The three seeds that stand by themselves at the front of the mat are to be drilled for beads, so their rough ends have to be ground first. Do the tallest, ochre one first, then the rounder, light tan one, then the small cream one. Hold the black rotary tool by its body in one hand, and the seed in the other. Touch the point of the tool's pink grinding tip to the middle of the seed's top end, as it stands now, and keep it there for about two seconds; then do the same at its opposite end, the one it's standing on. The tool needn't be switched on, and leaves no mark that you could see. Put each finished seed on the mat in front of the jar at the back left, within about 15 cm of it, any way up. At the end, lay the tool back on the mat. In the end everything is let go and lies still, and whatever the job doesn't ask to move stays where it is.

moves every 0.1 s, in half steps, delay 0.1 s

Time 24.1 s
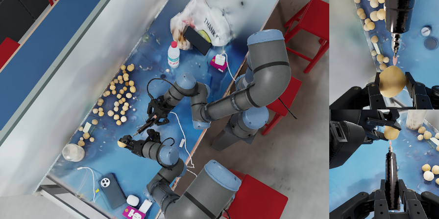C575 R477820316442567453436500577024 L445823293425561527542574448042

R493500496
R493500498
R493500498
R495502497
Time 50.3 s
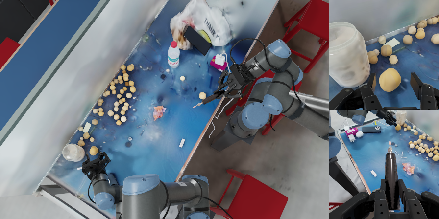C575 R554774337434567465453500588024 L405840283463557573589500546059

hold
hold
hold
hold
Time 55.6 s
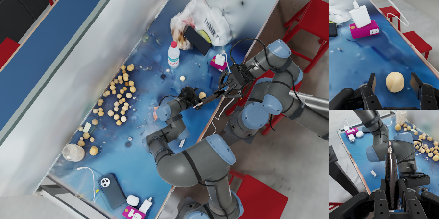C575 R554774337434567465453500588024 L547843363565558550561500420059

hold
L504508501
L507514502
L507516502
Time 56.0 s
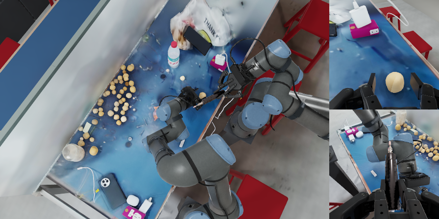C575 R554774337434567465453500588024 L548844363565558550560500420059

L504514501
L506514501
L506514501
L506514501
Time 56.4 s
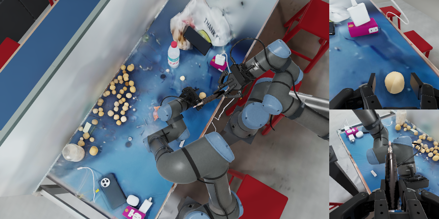C575 R554774337434567465453500588024 L549846363565557550560500420059

L504512501
L504512501
L502510501
L502510501
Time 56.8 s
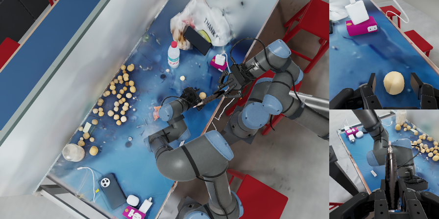C575 R554774337434567465453500588024 L550848364565557550560500420059

L502508501
L502508501
L502506500
L502506500
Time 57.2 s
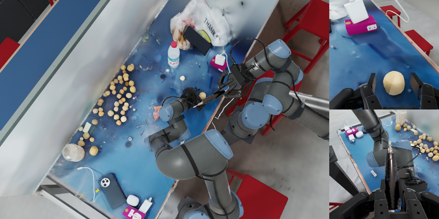C575 R554774337434567465453500588024 L550849364565557550560500420059

L502506500
L502508500
L502508500
L502508500
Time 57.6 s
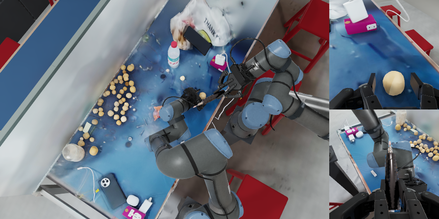C575 R554774337434567465453500588024 L551850364565557550560500420059

L502508501
L502508501
L502506501
L502506500
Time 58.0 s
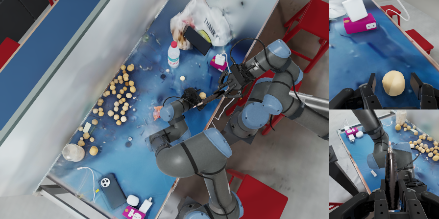C575 R554774337434567465453500588024 L551851364565557550560500420059

L502504500
hold
hold
hold
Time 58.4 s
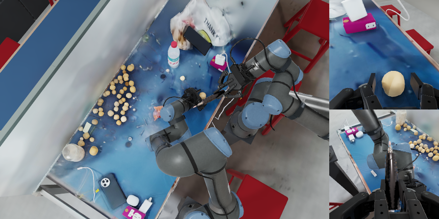C575 R554774337434567465453500588024 L552851364565557550560500420059

hold
hold
hold
hold
hold
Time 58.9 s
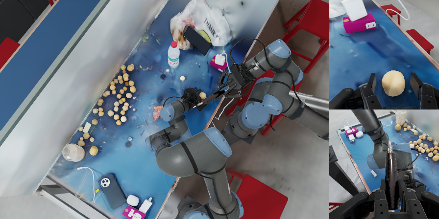C575 R554774337434567465453500588024 L551851364565558550561500420059

hold
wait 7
L500500500500500500460
L500500500500500500460
L500500500500500500460
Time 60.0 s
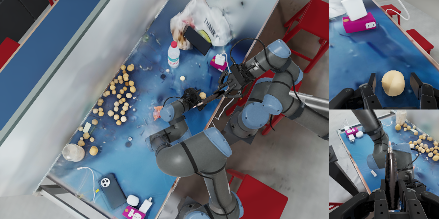C575 R554774337434567465453500588024 L551851364565558550561500420050

L500500500500500500460
L500500500500500500466
L500500500500500500466
L500500500500500500466
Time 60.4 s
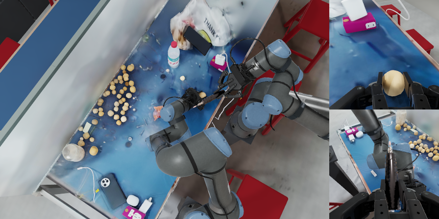C575 R554774337434567465453500588024 L551851364565558550561500420035

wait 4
L500490500
L500480500
L498472499499496506490
L496470499499494513490
L493472498496490526490
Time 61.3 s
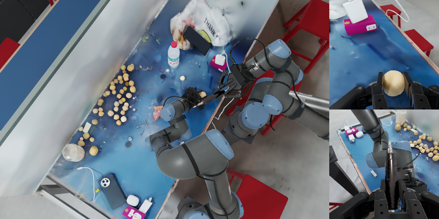C575 R554774337434567465453500588024 L551849364563559550562501421035

L491476498494488532490
L491478496494484536490
L491478496494484536490
L495484497497490523490
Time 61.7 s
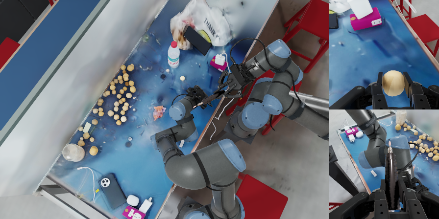C575 R554774337434567465453500588024 L550845363546572552567511426035

L498492500498496511490
hold
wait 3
L487498499501500504490
L451500493503496514490
